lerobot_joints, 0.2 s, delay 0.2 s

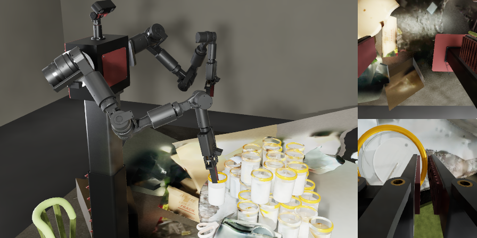R joints -50 66 81 -81 36 99 33, 600 -252 134, 21 1 -98, 0 -100 -1, 9. L joints 51 72 -97 -112 -48 142 -51, 369 463 252, -2 -2 -100, 4 -100 2, 86. Camera 981 -1740 959, -32 88 -34, 94 34 0
{"right_j1.pos": -50.3, "right_j2.pos": 66.3, "right_j3.pos": 81.4, "right_j4.pos": -80.9, "right_j5.pos": 36.0, "right_j6.pos": 98.5, "right_j7.pos": 32.9, "right_grip.pos": 10, "left_j1.pos": 51.0, "left_j2.pos": 72.3, "left_j3.pos": -96.7, "left_j4.pos": -112.4, "left_j5.pos": -48.0, "left_j6.pos": 142.2, "left_j7.pos": -50.6, "left_grip.pos": 100}

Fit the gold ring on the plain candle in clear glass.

{"right_j1.pos": -49.9, "right_j2.pos": 66.4, "right_j3.pos": 81.0, "right_j4.pos": -80.3, "right_j5.pos": 35.7, "right_j6.pos": 98.6, "right_j7.pos": 32.6, "right_grip.pos": 0, "left_j1.pos": 51.0, "left_j2.pos": 72.3, "left_j3.pos": -96.7, "left_j4.pos": -112.4, "left_j5.pos": -48.0, "left_j6.pos": 142.2, "left_j7.pos": -50.6, "left_grip.pos": 100}
